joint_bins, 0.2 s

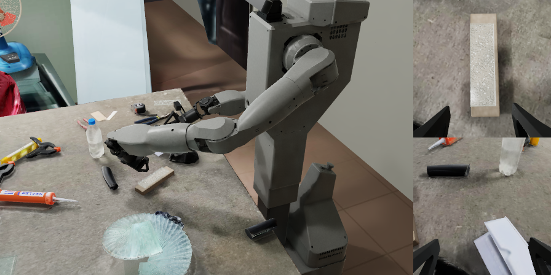R joints 32 -4 -3 125 -4 -27 0, 437 -247 125, 91 1 -41, 1 -100 2, 89. L joints 70 16 -90 -54 13 -26 85, 620 -23 122, -44 -25 -86, -50 87 0, 61. Camera 874 1507 1312, -27 -78 -56, -94 33 0

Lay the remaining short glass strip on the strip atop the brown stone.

128 128 128 128 128 128 128 252 129 127 129 130 129 127 130 179
